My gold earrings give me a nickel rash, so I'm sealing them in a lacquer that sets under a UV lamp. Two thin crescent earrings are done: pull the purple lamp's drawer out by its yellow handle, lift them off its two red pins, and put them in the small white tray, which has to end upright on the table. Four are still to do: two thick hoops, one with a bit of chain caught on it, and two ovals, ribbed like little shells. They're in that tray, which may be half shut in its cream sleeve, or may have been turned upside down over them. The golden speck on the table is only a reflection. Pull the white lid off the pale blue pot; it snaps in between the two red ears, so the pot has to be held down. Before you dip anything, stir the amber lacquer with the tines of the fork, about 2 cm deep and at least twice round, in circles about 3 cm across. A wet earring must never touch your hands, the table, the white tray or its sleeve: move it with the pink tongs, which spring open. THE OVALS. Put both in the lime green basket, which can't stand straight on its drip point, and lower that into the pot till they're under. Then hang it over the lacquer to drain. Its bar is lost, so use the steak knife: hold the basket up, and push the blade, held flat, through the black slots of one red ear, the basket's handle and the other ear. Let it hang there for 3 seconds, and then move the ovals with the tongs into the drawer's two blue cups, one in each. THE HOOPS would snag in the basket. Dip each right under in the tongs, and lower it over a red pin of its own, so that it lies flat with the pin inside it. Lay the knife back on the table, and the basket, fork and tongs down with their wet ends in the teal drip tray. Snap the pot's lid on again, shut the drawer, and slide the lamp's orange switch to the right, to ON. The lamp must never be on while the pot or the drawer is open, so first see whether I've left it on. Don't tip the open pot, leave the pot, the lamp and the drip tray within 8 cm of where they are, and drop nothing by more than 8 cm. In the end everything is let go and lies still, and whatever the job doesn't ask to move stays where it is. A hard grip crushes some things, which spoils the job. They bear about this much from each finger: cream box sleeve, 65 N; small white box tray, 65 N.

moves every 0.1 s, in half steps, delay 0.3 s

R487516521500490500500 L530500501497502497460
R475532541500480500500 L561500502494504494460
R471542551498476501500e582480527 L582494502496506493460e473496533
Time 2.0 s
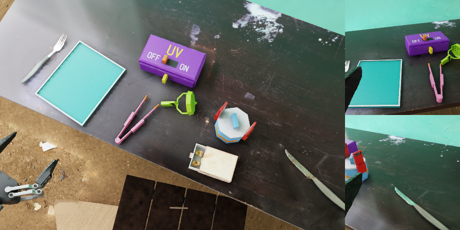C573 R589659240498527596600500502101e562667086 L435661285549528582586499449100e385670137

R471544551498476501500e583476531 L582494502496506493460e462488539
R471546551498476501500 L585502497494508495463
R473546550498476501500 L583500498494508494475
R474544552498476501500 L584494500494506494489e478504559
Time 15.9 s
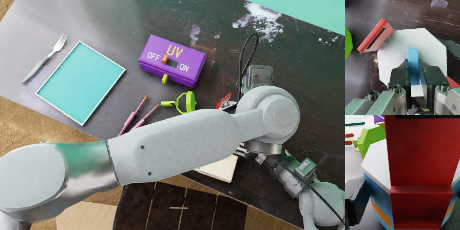C573 R538704312440528575578499562078e583677165 L540695309502596527599502488010e453616258

R511522497 L509484501
R511522497 L508484500
R511522497 L508486500
R511524497 L508486500
R511524497494502500490 L506486500
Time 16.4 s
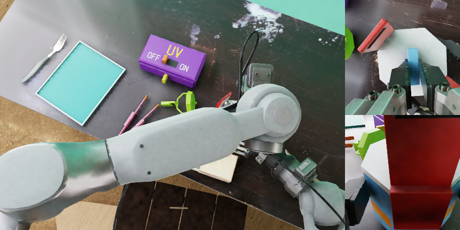C573 R538703312440527576578499562078e583677165 L540694309502596527599502488010e453615258

R511524497494502500490 L507488502
R511524497 L507488502
R503512497 L503496503
L498506501
L496508501
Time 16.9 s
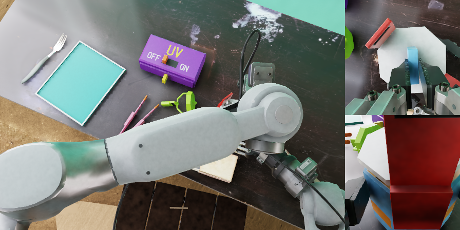C573 R539706312441529576579500561078e583677165 L541692309503596527599500488010e453614258

L498508501
L498506501
L498504501
L498504501
L498504501
hold
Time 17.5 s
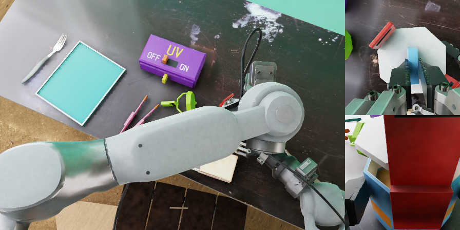C573 R540707312442529576579500561078e583677165 L541691309503596527599500488010e453614258

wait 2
L496480499503500495490
L493460498504500493490
L495446497506500492490
L495438497508500491490
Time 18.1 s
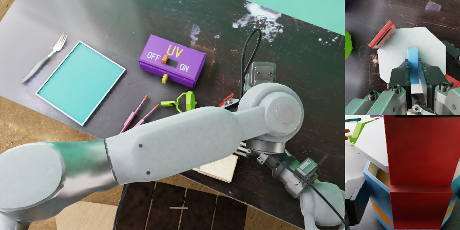C573 R540707312442529576579500561078e583677165 L541691309504596528599500488010e452614259

L489438503509504489490
L482438510511508488490
L467454529512518486490
L464470534512526486490
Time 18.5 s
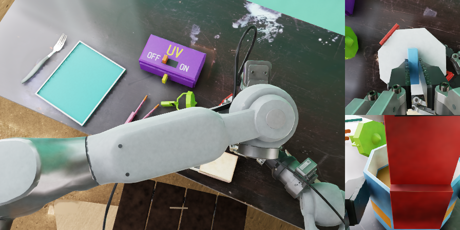C573 R539707312441529575579501561078e583677165 L539683308508595531599495488010e445611260

L463484530509522489490
L469490528510526491490
L466494533512532490490
L468498526508520493490
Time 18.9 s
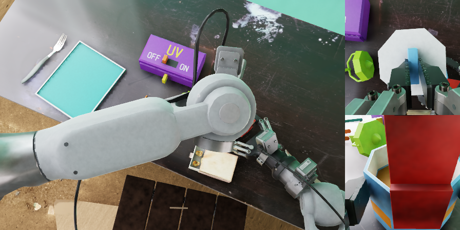C573 R539707312441529575579501561078e583677165 L531675317520590538596489476010e429609260

L480516523508524498490
L496528522508536498490e471484494
L493554525506534505490e491478499
L497564526505532511490
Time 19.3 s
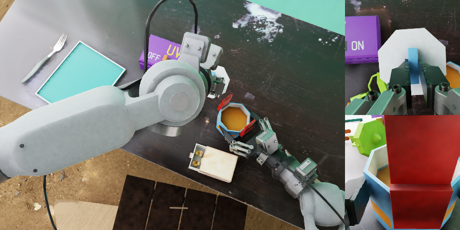C573 R539707312441529575579501561078e583677165 L525675325531586541590488459010e417610259

L513548509500524508490
L518548505499520509490e549456508
L525552507497524511490e569452508
L521556506498524515490
